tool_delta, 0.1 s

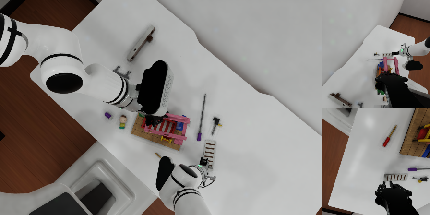R 163 792 -126, 38 92 -6, 16 0 99, 21. L 9 589 57, 46 88 -13, -21 -3 -98, 7. Camera 843, 0 99 13, 100 0 0

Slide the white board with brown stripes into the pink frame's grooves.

R500499507500500500501 L503501504499500505493
